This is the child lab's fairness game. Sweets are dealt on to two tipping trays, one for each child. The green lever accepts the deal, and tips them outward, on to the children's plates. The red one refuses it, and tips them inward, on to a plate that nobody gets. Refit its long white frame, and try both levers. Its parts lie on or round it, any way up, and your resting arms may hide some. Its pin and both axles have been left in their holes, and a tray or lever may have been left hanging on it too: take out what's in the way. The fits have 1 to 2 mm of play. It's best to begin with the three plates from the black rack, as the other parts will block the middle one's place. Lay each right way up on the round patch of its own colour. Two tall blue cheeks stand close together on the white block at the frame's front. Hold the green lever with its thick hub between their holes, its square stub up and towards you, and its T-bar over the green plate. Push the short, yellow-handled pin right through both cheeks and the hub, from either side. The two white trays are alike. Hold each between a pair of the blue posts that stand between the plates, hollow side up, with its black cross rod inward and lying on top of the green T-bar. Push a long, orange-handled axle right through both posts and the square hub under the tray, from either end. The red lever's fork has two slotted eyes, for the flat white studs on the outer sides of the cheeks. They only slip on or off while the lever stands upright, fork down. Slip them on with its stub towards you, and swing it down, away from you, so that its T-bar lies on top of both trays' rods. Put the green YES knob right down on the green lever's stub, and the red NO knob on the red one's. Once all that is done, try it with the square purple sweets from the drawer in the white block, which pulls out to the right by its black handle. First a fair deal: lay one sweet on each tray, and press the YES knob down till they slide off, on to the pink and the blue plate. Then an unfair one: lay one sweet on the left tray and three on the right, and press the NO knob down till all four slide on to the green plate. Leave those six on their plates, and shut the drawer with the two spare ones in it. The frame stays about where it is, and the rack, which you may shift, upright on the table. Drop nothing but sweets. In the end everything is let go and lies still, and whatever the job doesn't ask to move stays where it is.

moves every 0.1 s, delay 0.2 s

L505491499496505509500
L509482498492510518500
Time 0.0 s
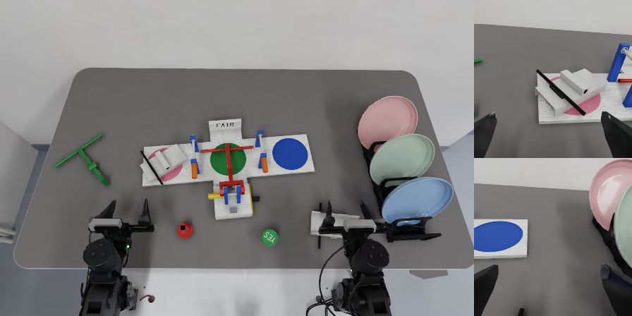C565 R577695307504525597600494498086 L426695310502527596600492500086

L515472501489517528500
L517471503486521533500
L519471507486524536460
L519474510487526537460
L521479514488528536460
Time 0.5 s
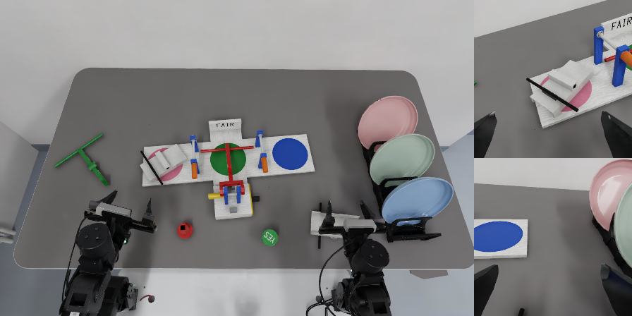C565 R577695307504525597600494498086 L433682312512546588592529472072

L523482517488530535478
L526486520489531534490
L527489521490532533500
L529494521490534531500
L531498522490535530500
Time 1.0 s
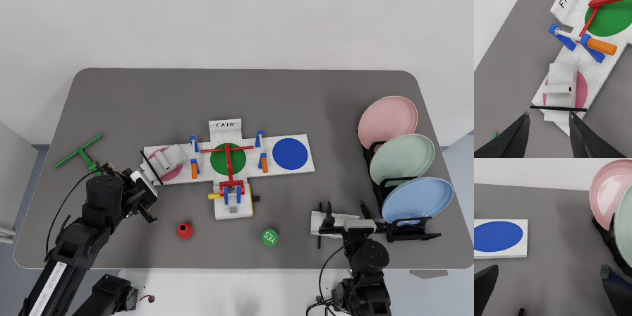C565 R577695307504525597600494498086 L446672321518568571544559432031

L535503522491536529500
L536507521491537528500
L538513519490538527500
L539518517490539526500
L540524513490540525500
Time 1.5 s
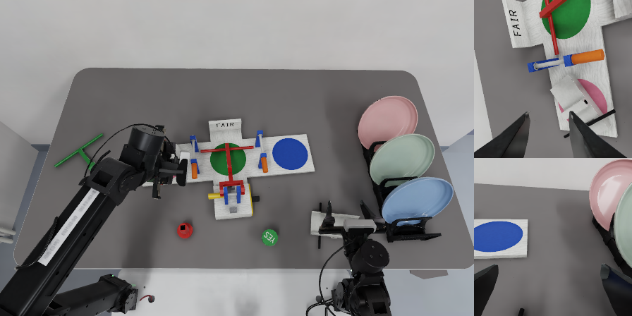C565 R577695307504525597600494498086 L463671334518584551475554420031

L540528511490540524500
L541533507490541523500
L540537504489541522500
L538540498488541521500
L536543495488540520500
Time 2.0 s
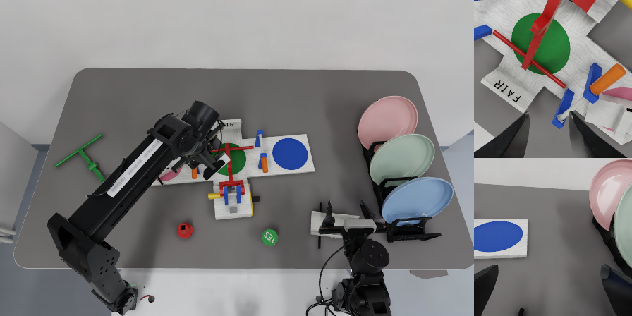C565 R577695307504525597600494498086 L484682341512595530418526450031

L527537492489533516500
L518531491491526513500
L505518491494514508500
L499511493496506505500
L497507495497502503500
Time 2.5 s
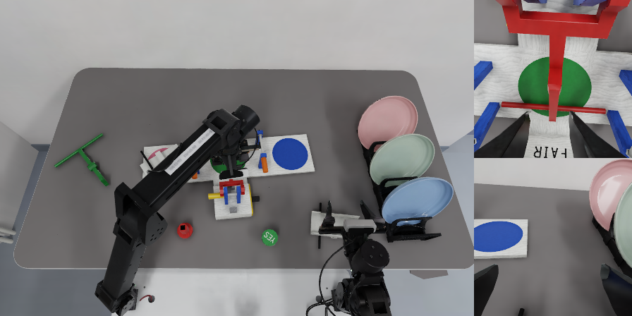C565 R577695307504525597600494498086 L497695340503598517401505490031

L497506495497501502500
L497507495497501502500
L497507495497501502500
L498505496497501502500
L499504497
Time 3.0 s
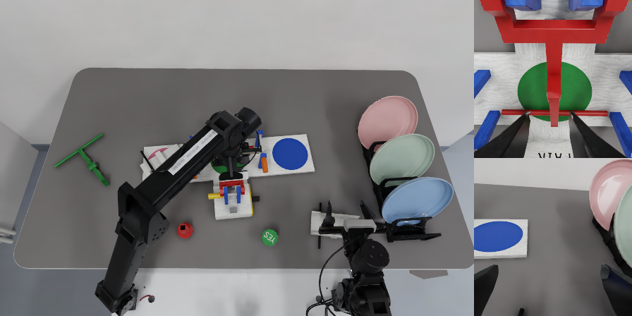C565 R577695307504525597600494498086 L497696339502599516400503492031

L500502498
hold
hold
hold
hold
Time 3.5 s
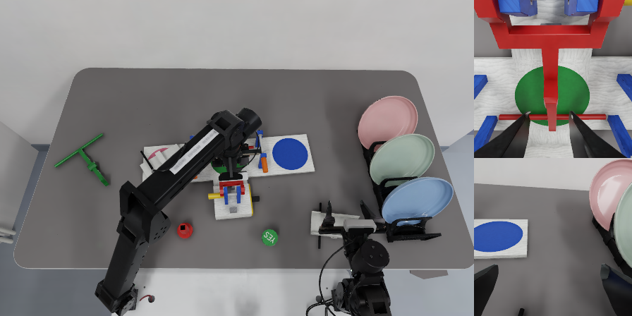C565 R577695307504525597600494498086 L496697339500599514400502492031

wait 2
L499510502
L499521503
L499523505
L501519508501499499500
L501515507
L501516506
L500510504501500499495
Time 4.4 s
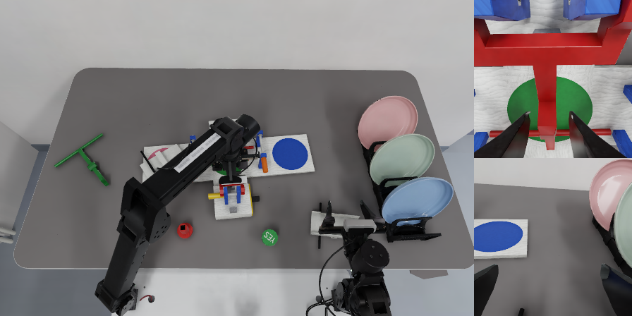C565 R577695307504525597600494498086 L496706340500599513400501492031

L500504503501500499495
L500499503501500499492
L501498503501499499492
L500498502501499499492
L500498502501499499492
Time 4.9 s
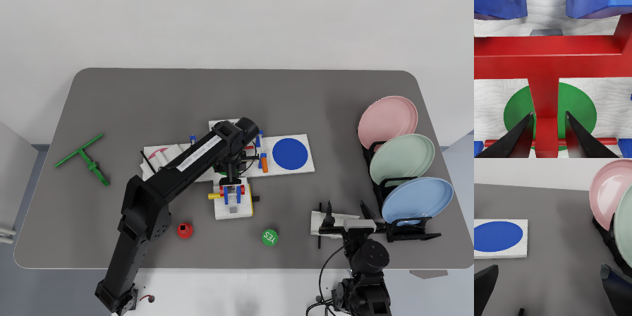C565 R577695307504525597600494498086 L496710340500599513400501492020

L500498501500499500492
L500497502500500500494
L499499500500500500495
L499501499500500500495
L500500500500500500495
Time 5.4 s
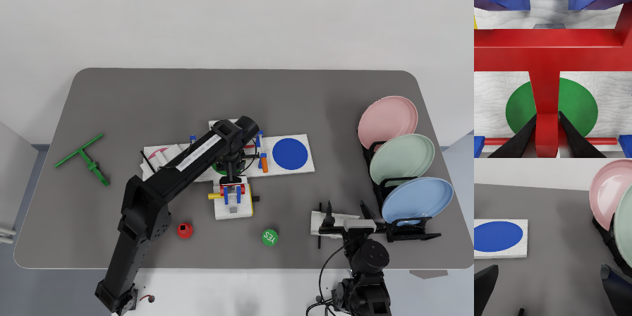C565 R577695307504525597600494498086 L496709341500599513400501492012

L500491504503500501506
L499482506506500501500
L499476506507500501500
L499471505508500501500
L499469503508500501500
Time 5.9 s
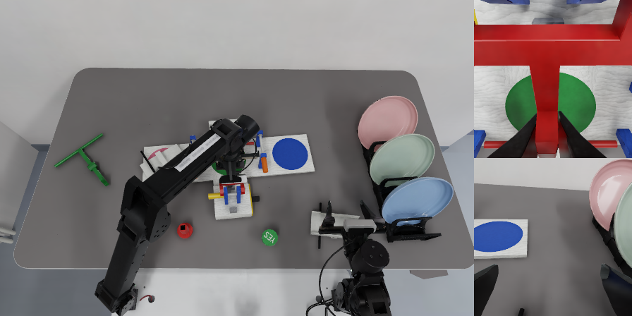C565 R577695307504525597600494498086 L496705342499598518400501492012

L500470501508500501500
L500471498508500501500
L500471495509500500500
L500471492509500500500
L501472490508500501500
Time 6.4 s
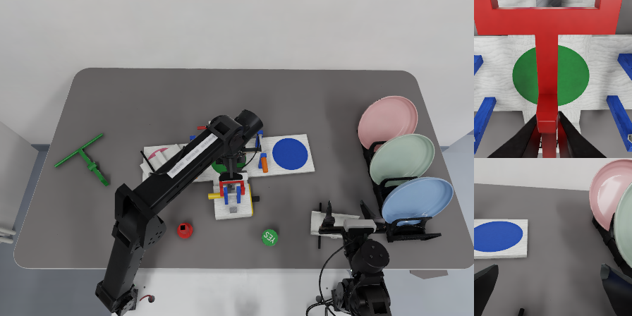C565 R577695307504525597600494498086 L496693342498595530400501492012

L502475488508500501500
L502476485508500501500
L502477482507500500500
L502479480507500500500
L502482478507500500500
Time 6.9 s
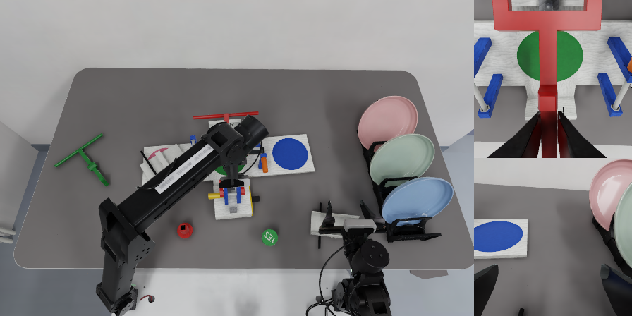C565 R577695307504525597600494498086 L496681337497590543400501492012

L503484477507501500500
L503487475509501501500
L504489474511500501500
L504492475517500502500
L504494476521501502500
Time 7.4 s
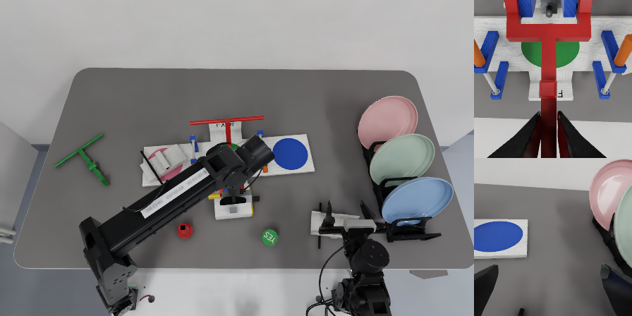C565 R577695307504525597600494498086 L497673328496582556400501491012

L504497478521501502500
L503499481518501501500
L502501489510501500500
L502502495
L502502497
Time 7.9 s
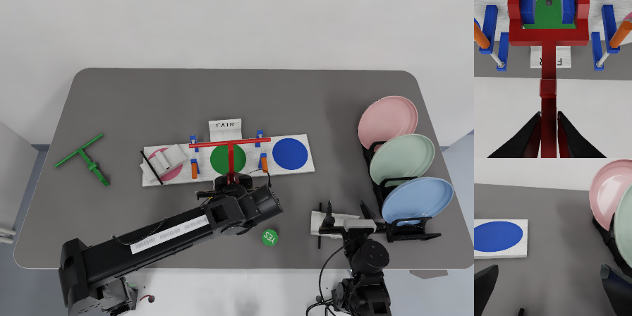C565 R577695307504525597600494498086 L497671320494561579400501492012

L501502497
L501502498
L502503498
L501502498
L501502498
L501502498
L501502498
L502502498
L502502498
L501502499
L502502496502500500500
L502502494505500501500
L502501495504500501500
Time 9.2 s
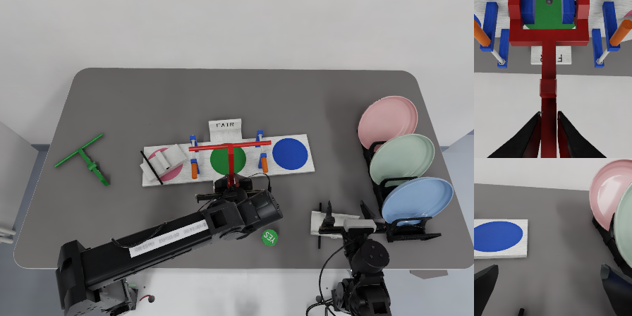C565 R577695307504525597600494498086 L497671319494560580400501492012

L501502498
L501502499
hold
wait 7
L500499502499500499490
L500496503498500499490
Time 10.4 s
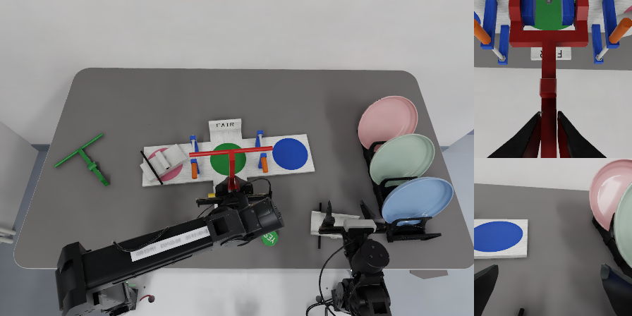C565 R577695307504525597600494498086 L498671318494557582400500492012

L500492502
L500489501
L499483501
L499476501
L498468502504500500490
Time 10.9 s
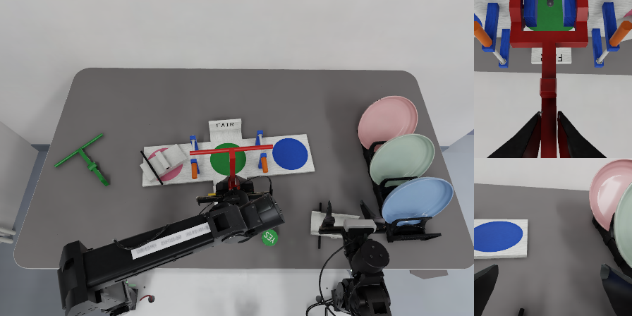C565 R577695307504525597600494498086 L498671318494561579400500492012

L497462505506499499490
L497467506508498498490
L497478507508497498490
L496483507508497499490
L494483509508496499490
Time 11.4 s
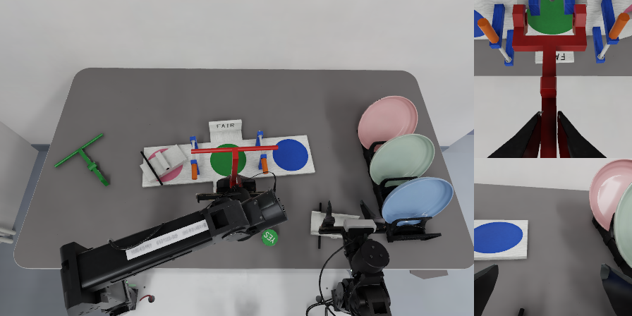C565 R577695307504525597600494498086 L499665316496564577400500496011

L494484509508496499490
L493484509507496500490
L494486508507497500490
L495490506505498500490
L497495503503499500490
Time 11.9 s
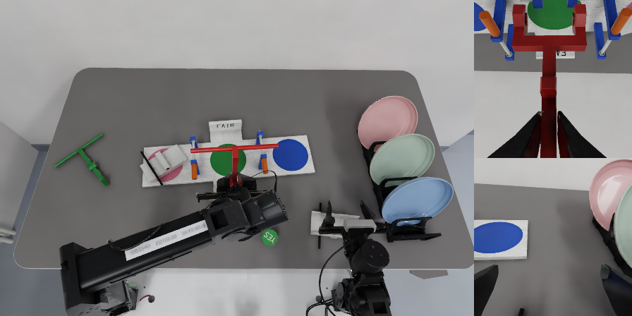C565 R577695307504525597600494498086 L499662317495561579400501494011

L498497502
L499498501
hold
hold
hold
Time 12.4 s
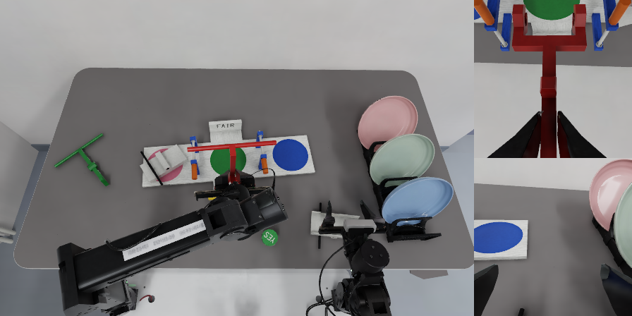C565 R577695307504525597600494498086 L498661318495559581400501493011

hold
L490494507496496496490
L480488515491492492490
L464480525485486484490
L455477529481483479490
L449476530480481475490
L448479529480481474490
L445496521478481475490
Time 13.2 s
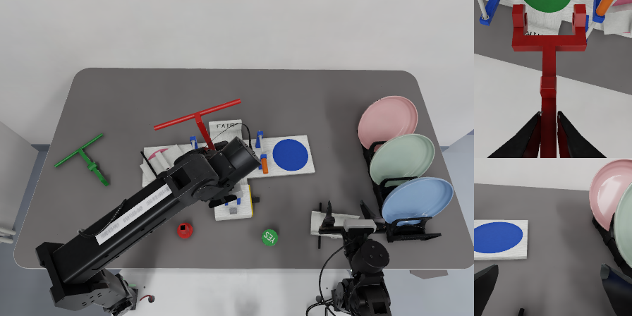C565 R577695307504525597600494498086 L480648332495574567408524467011

L441508513476480476490
L445529496474482481490
L450543483473484486490
L459552473473487487490
L462552471476488487490
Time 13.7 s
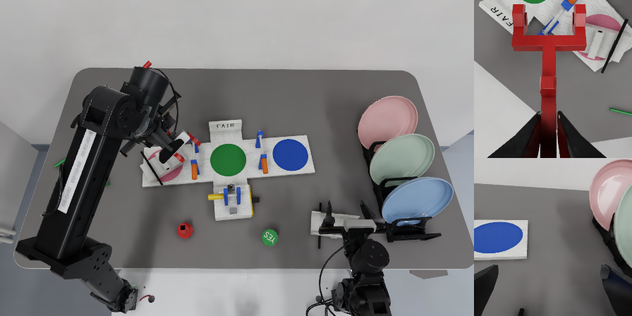C565 R577695307504525597600494498086 L450653338501593538435529430012

L464552471479488485490
L465550473481487483490
L465550474483486481490
L466550474485485479490
L466549475487484477490
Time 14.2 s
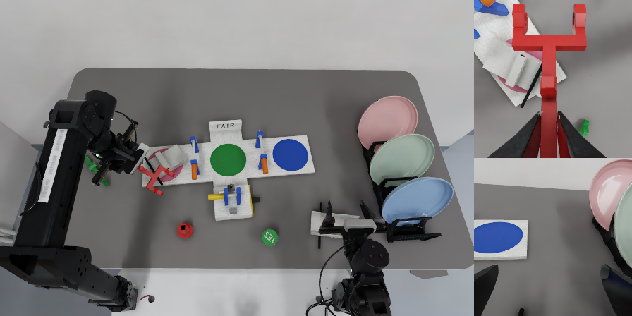C565 R577695307504525597600494498086 L428678325514599506459511409012

L466548476489483476490
L467549477492481474490
L467549477494480473490
L470544480498480475490
L473540482500481477490
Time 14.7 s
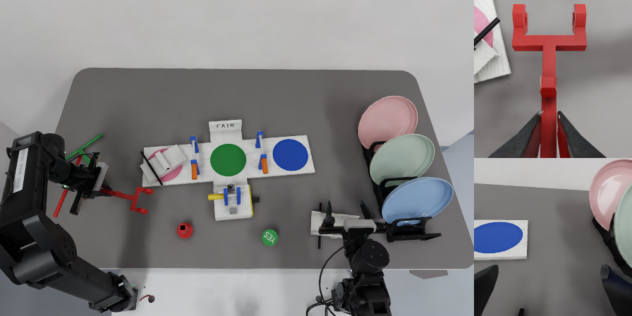C565 R577695307504525597600494498086 L406703313545589498492502400011

L487530491501488484490
L499524497501494490490
L508510502502498493490
L508502501501498494490
L508497501500498494490
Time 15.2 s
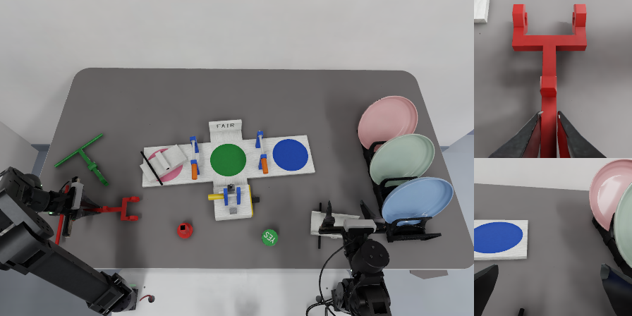C565 R577695307504525597600494498086 L397719308559581505508501400011

L509496501500498494490
L509496500500498494490
L509496500500498494490
L507497499499499496490
L504498499
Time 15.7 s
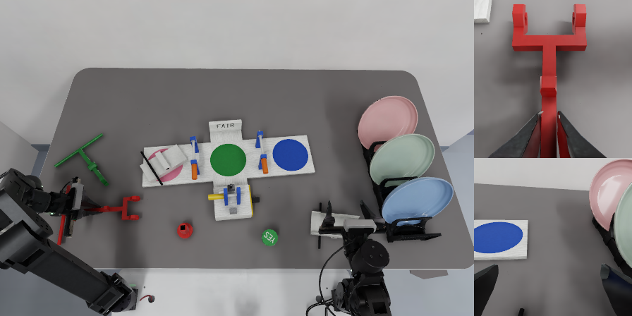C565 R577695307504525597600494498086 L398718309561579507509502400011

L503499500
L502499500
hold
hold
hold
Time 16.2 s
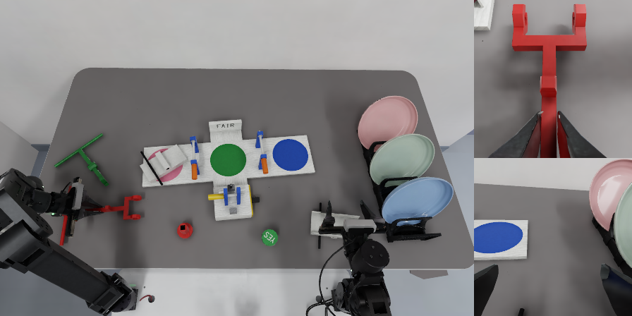C565 R577695307504525597600494498086 L399718309562578507509501400012

hold
L500505500
L499510500500500501490
L498512501
L498511501
L498507501500500502522
L498503501500500502522
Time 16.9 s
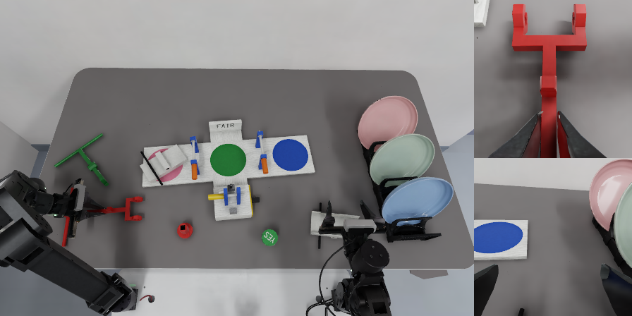C565 R577695307504525597600494498086 L399721308563578506509501400012

L497501501500500502517
L497501501
L497502501
L498502500
L498501500
